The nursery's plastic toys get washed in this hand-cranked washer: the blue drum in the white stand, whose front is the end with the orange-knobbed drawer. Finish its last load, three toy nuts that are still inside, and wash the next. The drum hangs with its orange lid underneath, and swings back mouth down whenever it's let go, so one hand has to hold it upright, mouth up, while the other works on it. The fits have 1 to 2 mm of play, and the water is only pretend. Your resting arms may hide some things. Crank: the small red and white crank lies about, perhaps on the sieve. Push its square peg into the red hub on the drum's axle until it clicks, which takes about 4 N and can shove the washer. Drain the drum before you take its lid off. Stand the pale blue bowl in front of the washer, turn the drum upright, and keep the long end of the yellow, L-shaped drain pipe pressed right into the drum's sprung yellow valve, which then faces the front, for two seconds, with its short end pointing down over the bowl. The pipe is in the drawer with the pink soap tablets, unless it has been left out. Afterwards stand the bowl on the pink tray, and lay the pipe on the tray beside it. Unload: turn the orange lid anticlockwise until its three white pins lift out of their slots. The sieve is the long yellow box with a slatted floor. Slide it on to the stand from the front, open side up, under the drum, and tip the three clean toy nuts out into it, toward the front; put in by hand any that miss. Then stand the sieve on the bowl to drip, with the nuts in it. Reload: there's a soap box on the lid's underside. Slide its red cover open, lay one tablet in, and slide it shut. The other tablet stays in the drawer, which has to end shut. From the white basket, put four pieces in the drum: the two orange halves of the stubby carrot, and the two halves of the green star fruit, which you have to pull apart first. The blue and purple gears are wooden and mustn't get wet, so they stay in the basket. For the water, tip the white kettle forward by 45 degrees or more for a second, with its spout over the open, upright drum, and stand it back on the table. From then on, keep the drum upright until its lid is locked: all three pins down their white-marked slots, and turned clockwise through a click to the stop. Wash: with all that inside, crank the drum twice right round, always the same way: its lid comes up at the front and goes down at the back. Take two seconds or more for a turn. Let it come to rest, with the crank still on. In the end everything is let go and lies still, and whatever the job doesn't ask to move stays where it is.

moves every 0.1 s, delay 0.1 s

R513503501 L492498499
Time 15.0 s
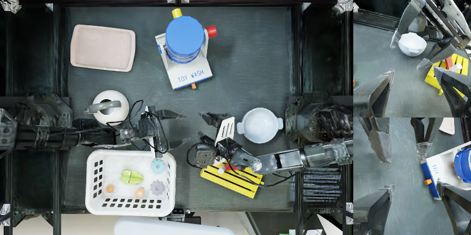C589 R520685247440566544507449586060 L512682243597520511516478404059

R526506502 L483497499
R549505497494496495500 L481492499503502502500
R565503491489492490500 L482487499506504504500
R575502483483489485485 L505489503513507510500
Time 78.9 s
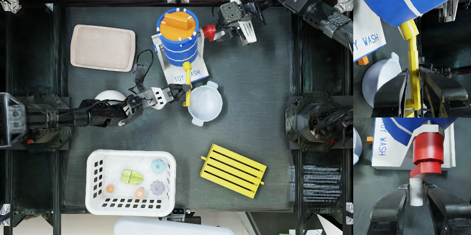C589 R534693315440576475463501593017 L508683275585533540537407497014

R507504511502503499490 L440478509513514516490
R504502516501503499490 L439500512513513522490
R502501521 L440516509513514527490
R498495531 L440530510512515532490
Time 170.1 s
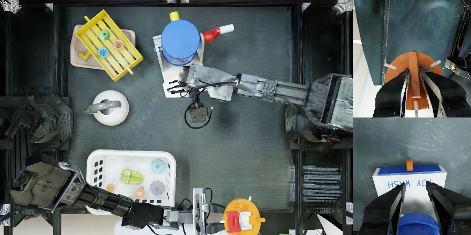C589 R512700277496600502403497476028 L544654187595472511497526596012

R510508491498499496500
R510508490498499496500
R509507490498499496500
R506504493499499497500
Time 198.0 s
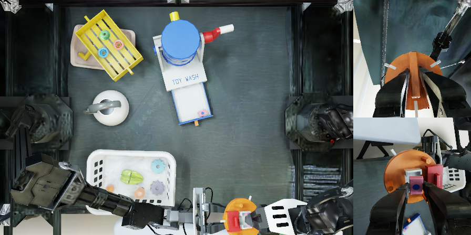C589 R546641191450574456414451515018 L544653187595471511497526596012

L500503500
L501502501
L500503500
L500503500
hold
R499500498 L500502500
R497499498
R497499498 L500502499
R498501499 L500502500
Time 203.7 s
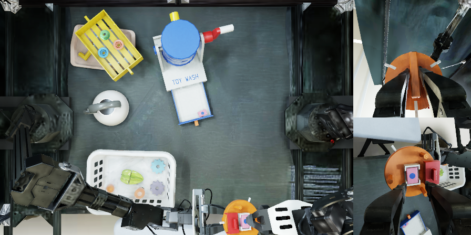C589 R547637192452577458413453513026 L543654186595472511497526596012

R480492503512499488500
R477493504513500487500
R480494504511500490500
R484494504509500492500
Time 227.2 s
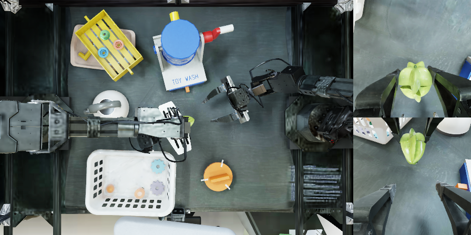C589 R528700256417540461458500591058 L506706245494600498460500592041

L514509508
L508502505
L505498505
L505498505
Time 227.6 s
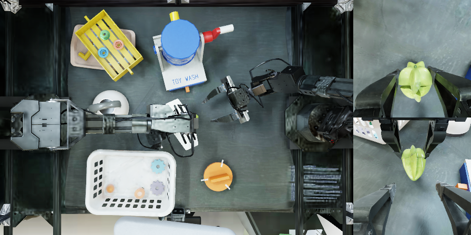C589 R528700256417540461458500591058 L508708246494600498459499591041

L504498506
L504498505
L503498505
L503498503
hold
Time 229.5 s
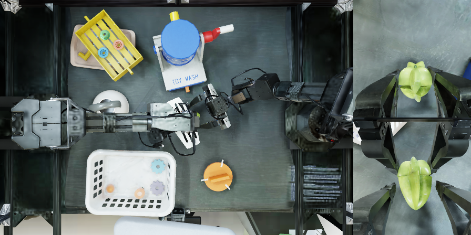C589 R515706250417540461458500591058 L509708247495600498458499591041

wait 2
R501499500
R501500500501500500460
R501499500501500500460
R501499500500500500460
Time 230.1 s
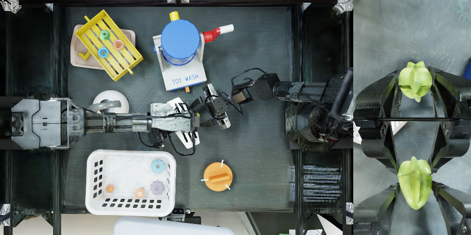C589 R515706250417541462458500591043 L509708247495600498458499591041

R501500500500500500460
R500499500500500500460
R500498500500500500460
hold
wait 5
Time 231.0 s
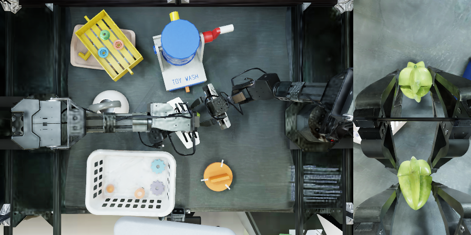C589 R515706250417541461458500591042 L510708247495600498458500591041

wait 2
R503500502 L497500498
R507500503 L494500498
R510500504 L491500497
R512499506 L488499496
R511502506 L489499495
R509505506 L493494496
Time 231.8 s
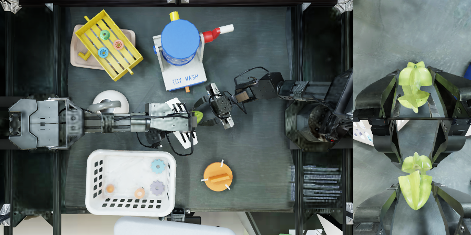C589 R518706251417540461457500590042 L507709247494600498457499591041

R506510504 L493489495
R504515504 L491484494
R504519502 L487472494503497498490
R504520503 L483462494506492496490
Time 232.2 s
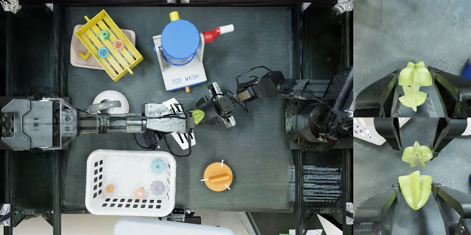C589 R519708252417540461457498590042 L505705246495600498455499590041

R503516503 L489457506511484494490
R503514503 L496457517515478492490
R503510503 L503460528519473491490
R503508503 L508459532521471490490
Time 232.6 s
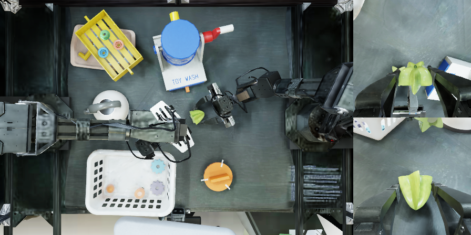C589 R519711252417540461457499590042 L503692251500599514432489573041

R503507502 L511458532522470489490
R503507502 L512459531522470488490
R502507502 L512461532522470488490
R502506502 L511465532522470490490
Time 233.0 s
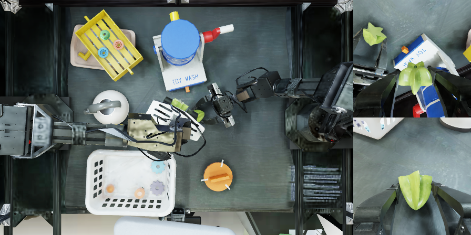C589 R520712252417540461457499590042 L506678263501592540408486536041

R501503502 L511464533522469490490
L512462533522469490490
L512463532520471491490
L510464532518474492490
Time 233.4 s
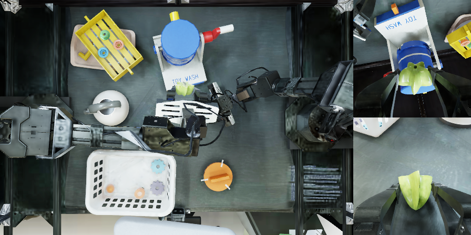C589 R520712253417541462458500591042 L510666273491580560400492496041

L507471527514480494490
L505478522511486495490
L503486513507492497490
L501492506504497498490
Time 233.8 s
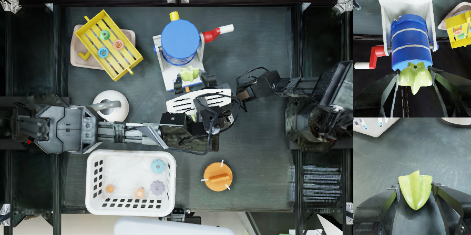C589 R520712253417541461458500591042 L512659281483572567403499477041

L500494503
L501495502
L500495502
L500495502
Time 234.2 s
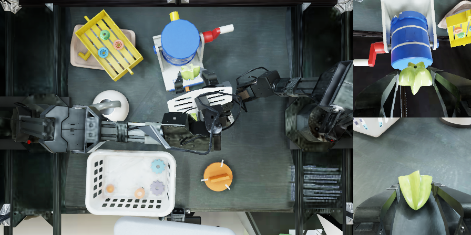C589 R520712253417541461458500591042 L512659281482571568403499476041

L500496501
L500497501
L500497500
L499498500
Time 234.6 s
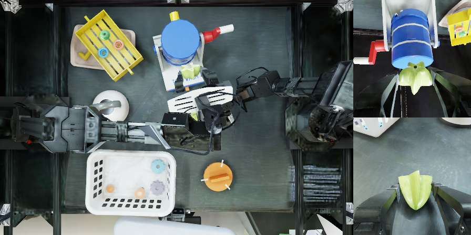C589 R520712253417541461458500591042 L512658282483571569403500476041

hold
L499498500
L500498500
L499498500
R500500500500500500514
R500500500500500500513
R501500500500500500511
hold
R511495505
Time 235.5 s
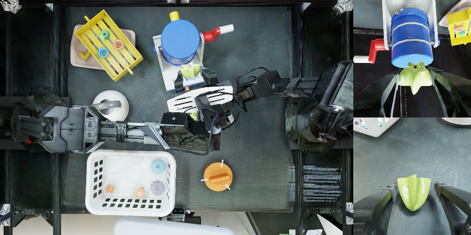C589 R520712253417541461458500591053 L512658282483571569403500476041

R520489508
R533479518499503501500
R540471524498505501500
R538461539498509503500
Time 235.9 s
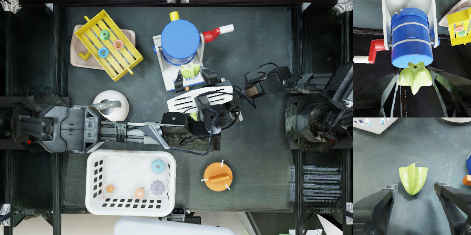C589 R530707258416541463460501592053 L512658282483571569403500476041

R532455550500512505500
R526450557502511506493
R524449559505509505493
R522448560508506502491
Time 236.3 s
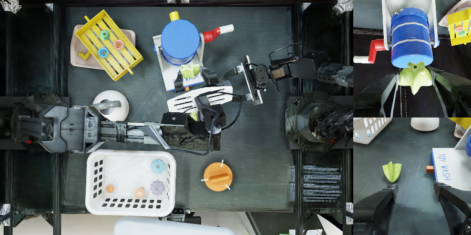C589 R540691277410536475473499596047 L512658282483571569403500476041

R521447562511505500494
R519451559512503498493
R518454555512503496500
R516457552512502494500
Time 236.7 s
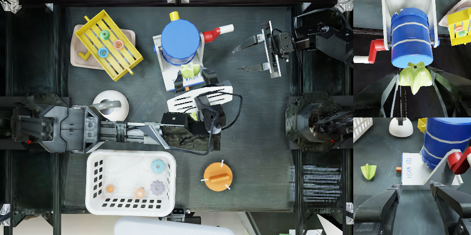C589 R547675297410540484478489597039 L512658282483571569403500476041

R515457551513503494500
R505467543510500494500
R495476535507498495500
R486491521503497497500
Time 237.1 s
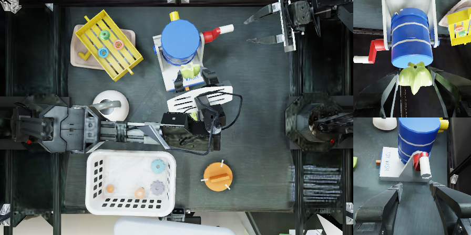C589 R551664312413549490477480595039 L512658282483571569403500476041

R481499510502497499500
R484500503
R489498502
R494495504
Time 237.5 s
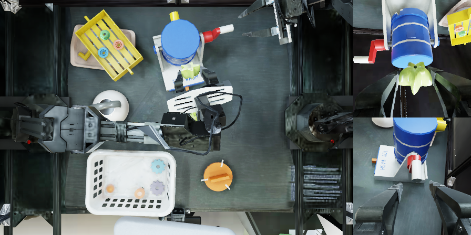C589 R547665313415551487474479594039 L512658282483571569403500476041

R495495504
R495495504
R495495503
R496497502
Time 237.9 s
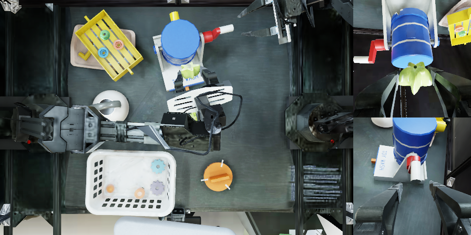C589 R547665314414550488474479594039 L512658282483571569403500476041

R497497502
R499499501
hold
hold
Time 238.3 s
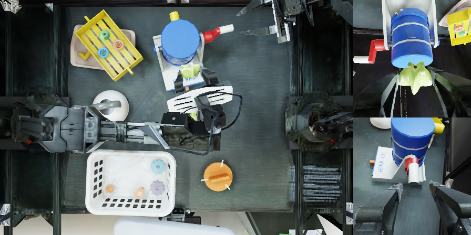C589 R546664314414550488474478594039 L512658282483571569403500476041

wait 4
R490506499
R481512498
R475517495
R475519494
R482515495
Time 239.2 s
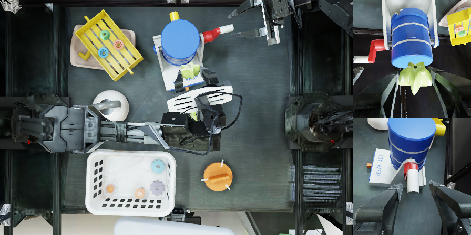C589 R538668313414549489475478594039 L512658282483571569403500476041

R490510496
R496507496
R500505498
R501504497
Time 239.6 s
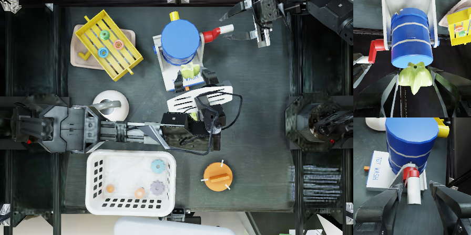C589 R535670313414549489475478594039 L512658282483571569403500476041

R502504498
R503503498
R503503498
R503503499499500499461
R503502498500500499461
R503502499500500500476
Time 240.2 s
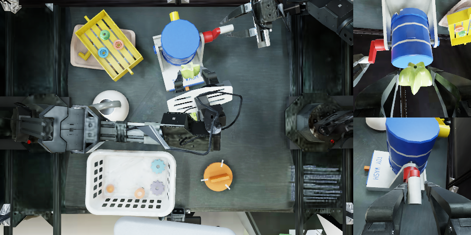C589 R535670313414550489475478594017 L512658282483571569403500476041

R502501499500500500484
R502501498500500500484
R502501499500500499484
R502501500
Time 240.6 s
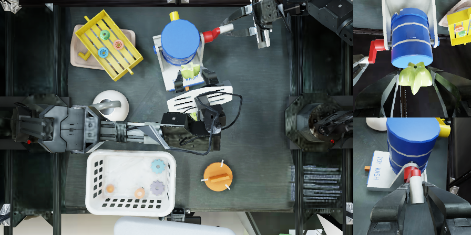C589 R536670312414549488475479594017 L512658282483571569403500476041

R501502500
hold
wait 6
R499500503
R499500506
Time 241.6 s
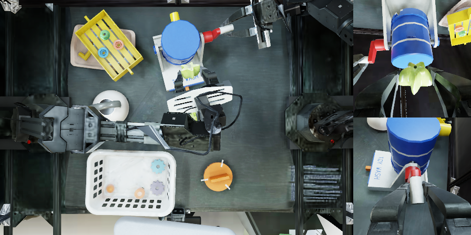C589 R536670312414549488475479594017 L512658282483571569403500476041

R497500514
R495501520
R494505524
R494508525
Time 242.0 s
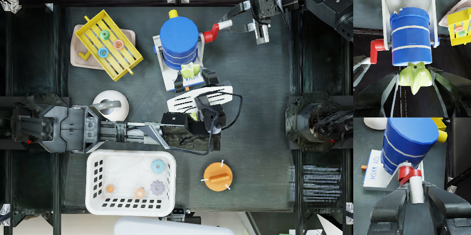C589 R534671317414550488475479595017 L512658282483571569403500476041

R494513523
R495516521
R496519517
R497522513
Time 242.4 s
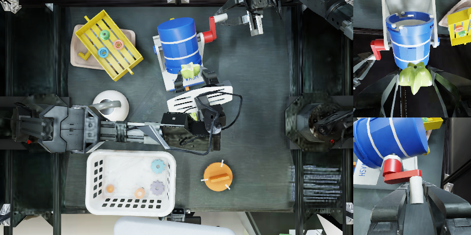C589 R532677323415551488475480595017 L512658282483571569403500476041

R500522509
R501523505
R503522500
R504521497
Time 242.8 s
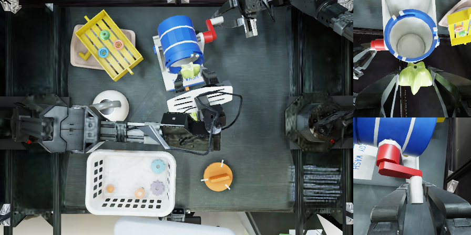C589 R531686323415551486473479594017 L512658282483571569403500476041

R505514495
R505508494
R504504498
R504500503
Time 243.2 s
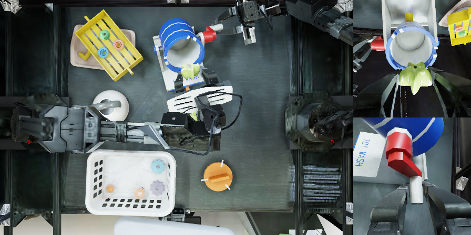C589 R532690320415550486473480594017 L512658282483571569403500476041

R503498504
R502498505
R503498505
R503498505
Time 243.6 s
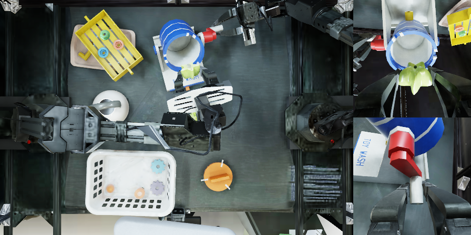C589 R532690320414550487473480594017 L512658282483571569403500476041

R503498504
R503499504
R502499503
R502499503
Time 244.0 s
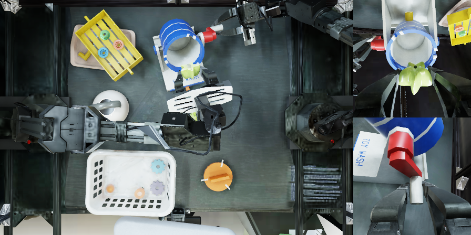C589 R532690320414550487474479594017 L512658282483571569403500476041

R502499502
R502499503
R502499502
R502499503
R502499503
R502500502
R502499502
R501500502
R501499502
R501500502
R501500502 L499508506
R501499502 L498516512500499500490
L496523519
L495526526499497500490
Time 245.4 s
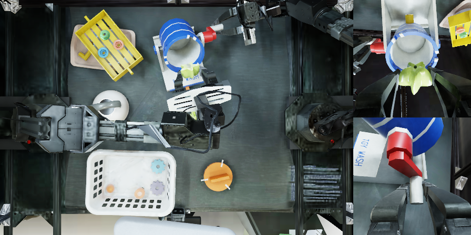C589 R532690320414550488474479594017 L512662284483570569403500476041

L494524526
R502500501 L495522522
L496515517
L497512513
